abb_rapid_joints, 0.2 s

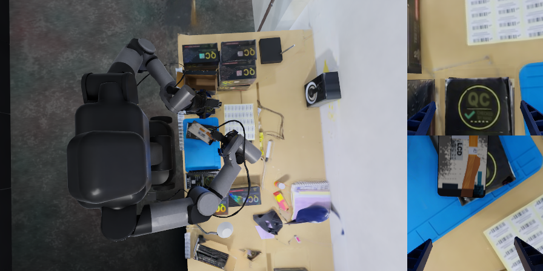R joints -79 -16 67 -49 94 -79 -9, 387 22 84, -21 16 -96, 57 82 1, 85. L joints -9 51 -37 -132 -168 -84 -138, 324 228 73, 48 6 -88, -10 -99 -12, 88. Camera 280 -13 1174, 0 7 -100, 100 -8 0
T_ROB_R: MoveAbsJ [-78.9,-16.1,67.3,-48.9,94.4,-79.2,-8.8], vmax, fine, tool0;
T_ROB_R: g_MoveTo 84.8;
T_ROB_L: MoveAbsJ [-9.2,50.5,-37.4,-131.8,-168.0,-83.8,-138.4], vmax, fine, tool0;
T_ROB_L: g_MoveTo 87.9;

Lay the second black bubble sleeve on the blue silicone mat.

T_ROB_R: MoveAbsJ [-84.8,-14.6,64.8,-37.9,93.1,-80.8,-14.5], vmax, fine, tool0;
T_ROB_R: g_MoveTo 85.6;
T_ROB_L: MoveAbsJ [-10.3,48.2,-39.5,-127.4,-170.9,-82.9,-138.1], vmax, fine, tool0;
T_ROB_L: g_MoveTo 101.0;
